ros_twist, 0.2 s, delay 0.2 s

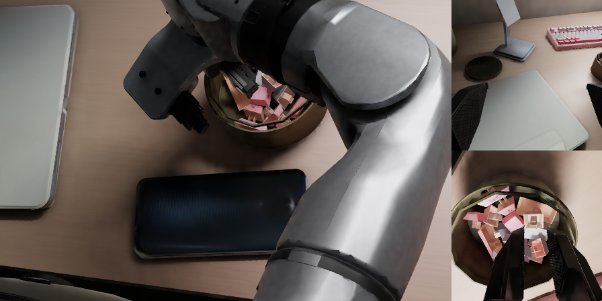R 294 -19 52, 2 6 -100, 64 77 6, 17. L 169 279 190, 90 -36 -26, -36 -93 3, 82. Camera 20 -212 708, 28 27 -92, 17 -96 -23

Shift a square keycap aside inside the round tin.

right_twist: {linear: {x: 0.003, y: -0.001, z: -0.023}, angular: {x: 0.00, y: 0.00, z: 0.00}}
right_gripper: {position: 0.015}
left_twist: {linear: {x: 0.000, y: 0.000, z: 0.000}, angular: {x: 0.00, y: 0.00, z: 0.00}}
left_gripper: {position: 0.082}
